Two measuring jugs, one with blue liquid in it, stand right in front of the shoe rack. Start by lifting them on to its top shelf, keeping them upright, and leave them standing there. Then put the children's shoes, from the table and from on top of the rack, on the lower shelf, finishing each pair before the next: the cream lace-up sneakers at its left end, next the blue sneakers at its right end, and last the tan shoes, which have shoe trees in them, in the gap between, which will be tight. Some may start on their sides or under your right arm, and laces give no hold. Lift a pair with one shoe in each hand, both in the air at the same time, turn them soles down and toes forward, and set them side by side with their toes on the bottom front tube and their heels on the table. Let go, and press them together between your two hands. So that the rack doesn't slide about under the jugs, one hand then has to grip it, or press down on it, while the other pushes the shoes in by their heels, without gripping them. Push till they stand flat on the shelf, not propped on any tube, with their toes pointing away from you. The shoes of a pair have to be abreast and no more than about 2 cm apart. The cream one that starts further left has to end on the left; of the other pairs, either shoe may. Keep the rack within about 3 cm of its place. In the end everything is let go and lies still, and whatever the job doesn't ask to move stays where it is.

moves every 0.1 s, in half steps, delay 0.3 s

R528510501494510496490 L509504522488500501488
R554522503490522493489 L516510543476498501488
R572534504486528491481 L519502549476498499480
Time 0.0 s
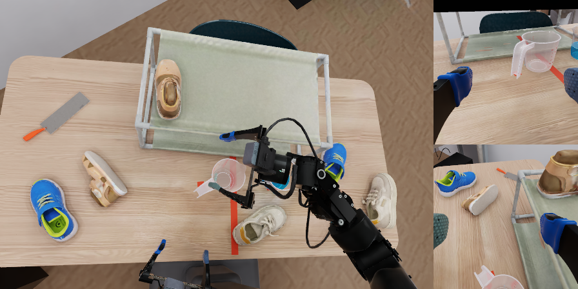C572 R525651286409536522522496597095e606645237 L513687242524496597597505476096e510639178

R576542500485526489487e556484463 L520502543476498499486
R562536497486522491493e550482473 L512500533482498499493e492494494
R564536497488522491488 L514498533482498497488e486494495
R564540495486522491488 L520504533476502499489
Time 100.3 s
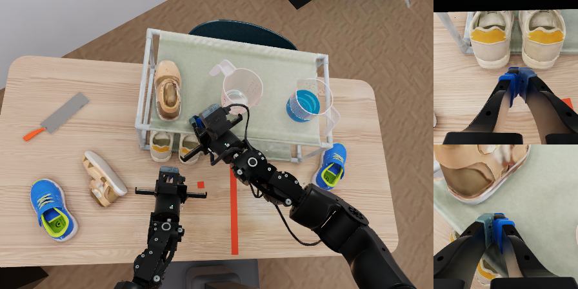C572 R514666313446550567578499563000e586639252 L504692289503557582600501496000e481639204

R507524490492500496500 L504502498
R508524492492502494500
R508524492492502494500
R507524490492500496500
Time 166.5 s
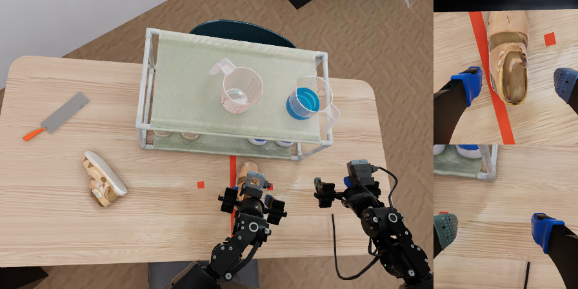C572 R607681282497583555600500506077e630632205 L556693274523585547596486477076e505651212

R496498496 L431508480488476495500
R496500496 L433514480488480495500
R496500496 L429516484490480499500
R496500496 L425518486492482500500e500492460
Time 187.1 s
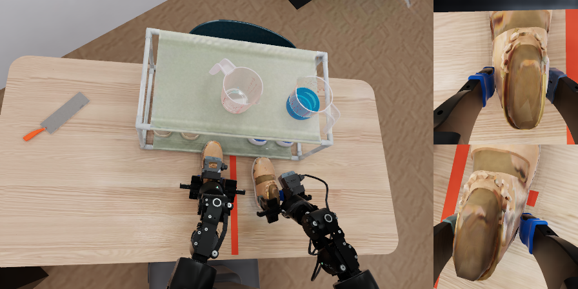C572 R571703274469588538593520530051e606649206 L531708285505589545600498492048e510652212

R483492525504494498490 L500422504
R477492525502496498490 L496424504
R475492523 L500440502
R469494524502498500490 L485462511504504494494
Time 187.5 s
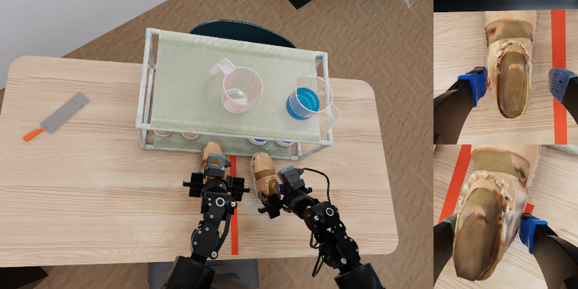C572 R571702277468587538592517536051e607650209 L533700286507589546600496492065e507651213

R465496526500498498490 L471480516503506486494
R454496528 L447508523503504484478
R454494530502498502490 L438530527503502484481
R469494520 L453532514498500492490
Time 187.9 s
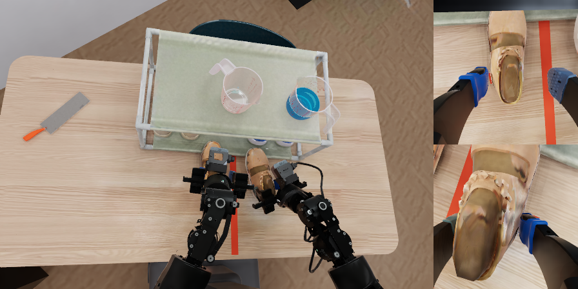C572 R566702280470588536591515539051e603651213 L531690287514588546599490489060e503650214

R475498519502498502490 L470538506496500494478
R477504517 L481550509499506490478
R473512517 L486566503495506490468
R473518517 L494566502495506490480
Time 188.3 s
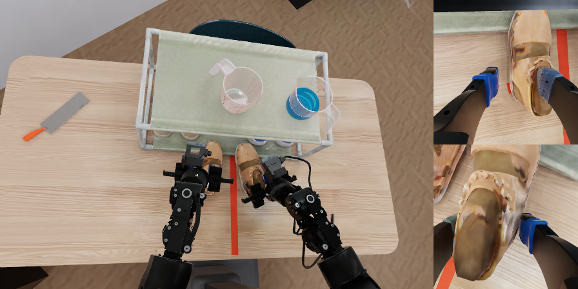C572 R560702284470588536590515540051e599652218 L523694292522584549597482487033e499649215

R479522513 L500540502496504494493
R481524511 L502516500
R487512511500500500514 L508498502
R490500507500500500514 L508498500
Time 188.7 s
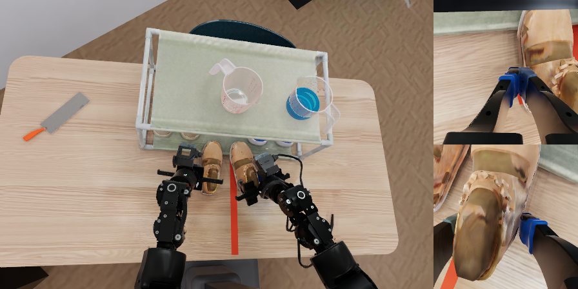C572 R557706285470588536590515540051e596653220 L520707292528584546596476485000e499649217

R492494508502500502513 L506500498
R496500502 L506500498
L506500498
L504500498
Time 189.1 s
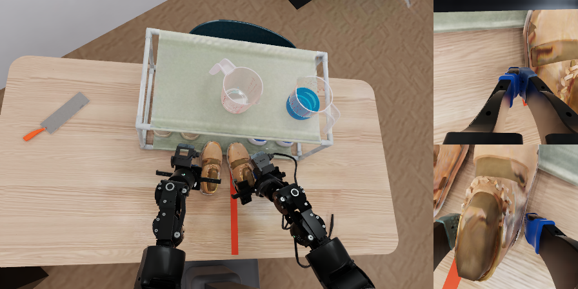C572 R555708286470588537590514540063e595653221 L520706292528584546596476485000e499649218

hold
R498478500
R500454500
R500438502
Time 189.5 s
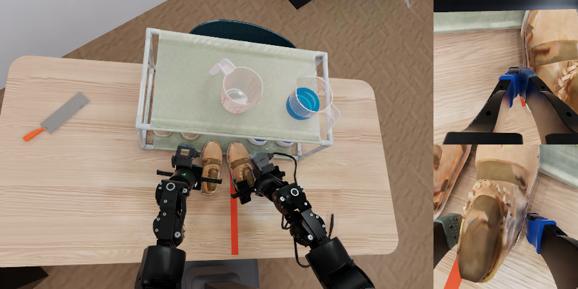C572 R555708287470588537590514540064e595653222 L520706293529584546596476484000e499649218

R506444498
R506458496
R506466496
R506472496
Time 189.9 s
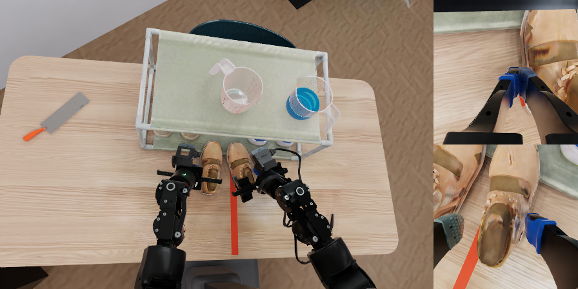C572 R554697287469588537590514541064e596653221 L521706293529584546596476484000e499649218

R506476498
R506482498
R506484498
R506486498
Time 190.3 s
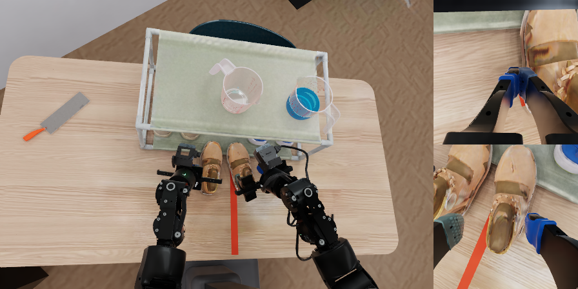C572 R554691287469588537590515542064e597652221 L521706292529584546596476484000e499649218

R506486500
R506486500
R506488500
R506492502
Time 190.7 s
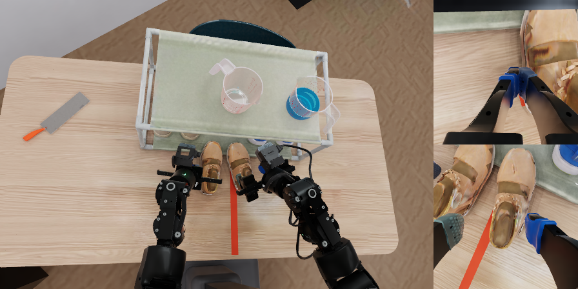C572 R554688287469588537590515541064e597652221 L521706292529584546596476484000e499649218

R506498502
R506500502
R506500500
R506500502
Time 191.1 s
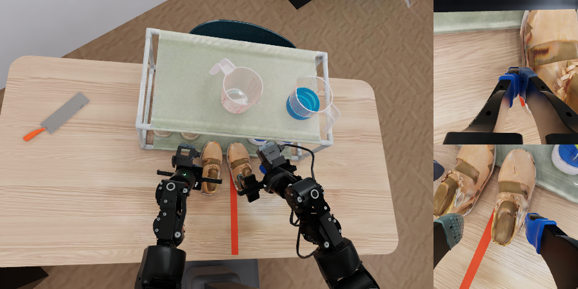C572 R554686286469588536590515541064e597652221 L521706292529584546596476484000e499649218

hold
hold
hold
hold
hold
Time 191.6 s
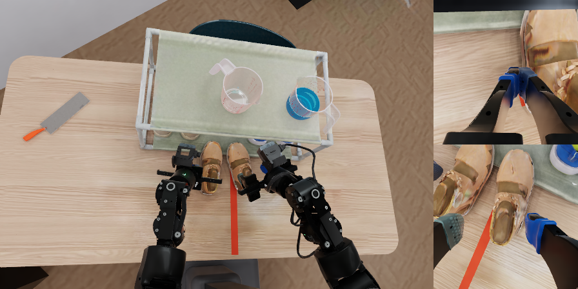C572 R555686287469588537590515541064e598652221 L521706292529584546596476484000e499649218

R526514497504504506483 L498504502494492492500
R550530497507508510483 L496506502491486485500
R549534489502508504490 L494504504493490490500
R545544490498508504476 L496506506496494492500
R544548506504508508477 L498510506496492492500
R544546506502508504487 L498512504496492494500
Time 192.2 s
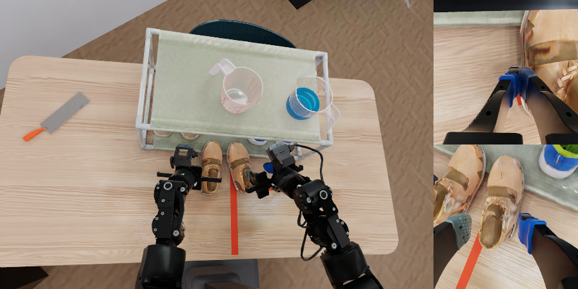C572 R561689288467585542591517537048e601652218 L521707292532584544595469490000e500649219

R520556501498510504481 L500510506498496496500
R498568504500510506482 L500510506500496496500
R490568501498510506491 L500510506
R484564501498506506495 L502516504
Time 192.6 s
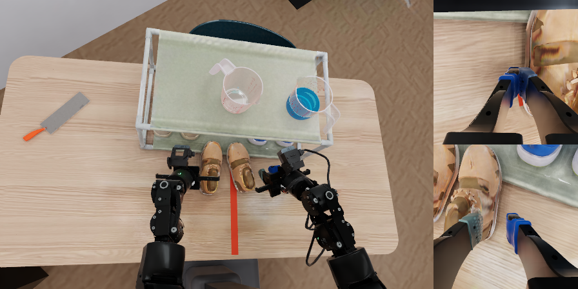C572 R567695290465581546592520534021e602651216 L520709292534584542594466493000e500649220

R478568503 L502520504500498498500
R482552499 L502514502
R472520501 L510504503
R462498504 L520498505
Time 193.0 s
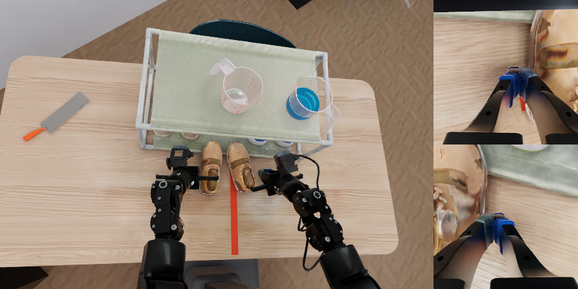C572 R567708291466580549593523527000e599652218 L520712292535583543593464495000e501649221

R458496502 L522498503
R460496500 L520496503
R456496500 L522496501
R450494499 L528496499
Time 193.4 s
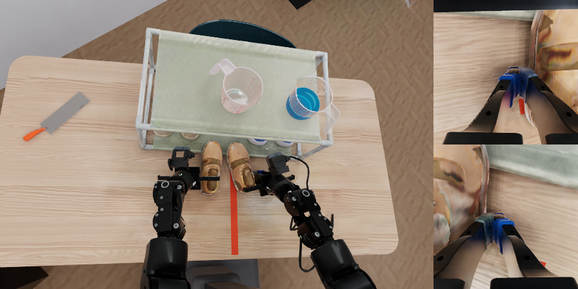C572 R564713291467581548594522527000e595653221 L522713292535584542593464496000e502649222

R460496498 L524498499
R468494496502496506500 L520498497
R474494497502496506500 L518498499
R478496497502496506500 L516498499
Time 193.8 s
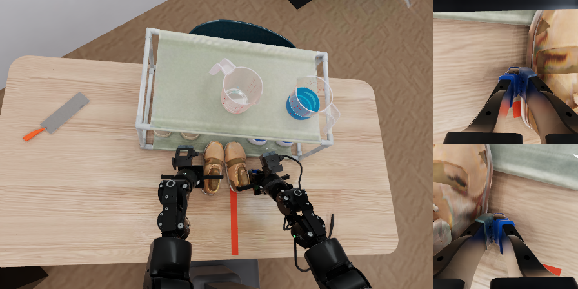C572 R560713291468582548594521526000e593653221 L524713293533584543594465496000e503650222

R486496497502496504500 L506498500
R496496496502496504500 L496498500
R512474495 L484484495
R526452493506498502500 L472470493502500502500
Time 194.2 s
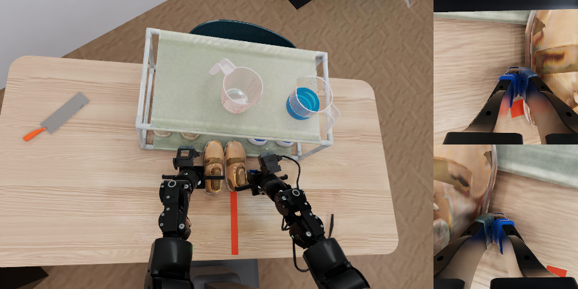C572 R559713291468582548594522526000e593653221 L524713293533584543594465496000e504650222

R534420500514496497500e552492469 L481454489511500513500
R536402500516496493500e558490471 L483448483515498521500
R534406508517496491500 L497454478513500519500
R532424510513498491500 L497466478509502517500
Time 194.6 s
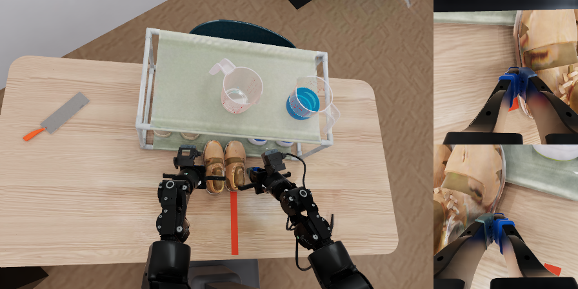C572 R561703292464578551593523530000e597652219 L524706293534582546594465493000e502650218

R533436512509500490500 L499472480509502515500
R526454509506502494500 L497480488507500510500
R524450509506502494500 L501484486507500510500
R526440509506502494500 L503480482507500514500
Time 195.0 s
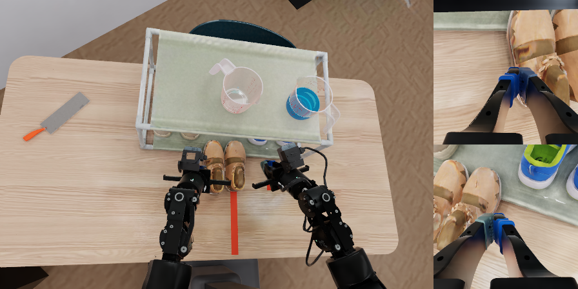C572 R565688294466575557593517534000e603651216 L524698290527581553596475490000e501650211

R527426513510500495500 L507476478509502515500
R523446511508502494500 L505484484508502508500
R523446519510502493500 L509490478508502508500
R525442525510502493500 L515488473509502513500
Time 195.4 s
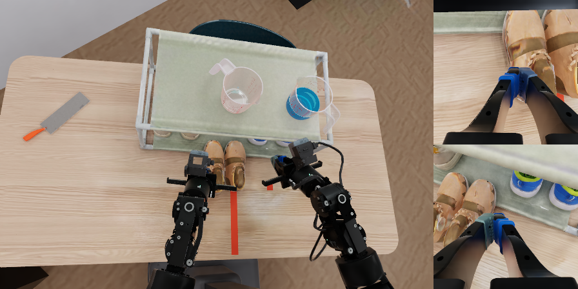C572 R568677295468574559593513534000e607650217 L526693288521579558598482488000e501650207

R526440529512502493500 L520488471507504510500
R528462544510504493500 L528498463510506509500
R525482553509504490500 L530502462512506507500
R523490557509504490500 L534508458508506504500
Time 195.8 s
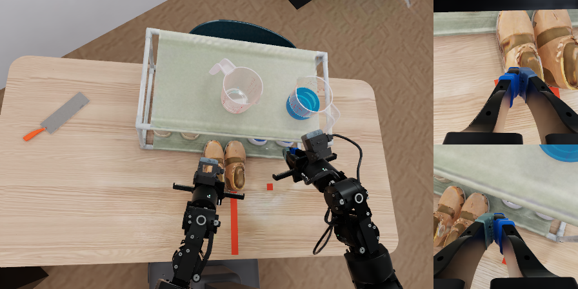C572 R572665299471571564594507535000e609649221 L530689283518576562598490484000e501649202

R514492535506502494500 L515506473
R505508518 L513508479504502504500
R501520510 L511506481506502506500
R502526506 L515510475504504504500
